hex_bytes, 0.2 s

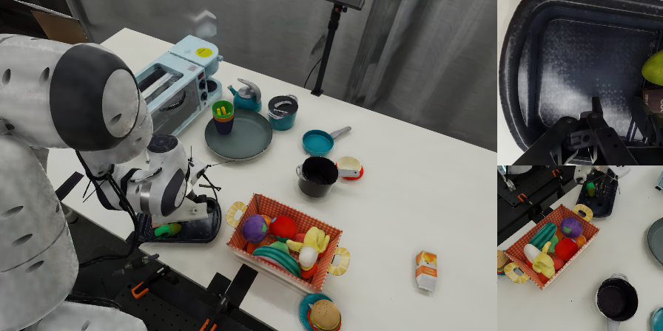R -188 855 452, 1 100 0, -99 1 -13, 36. Camera 871, 0 80 60, 100 0 0

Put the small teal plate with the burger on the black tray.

80C7C362B8008008009B0
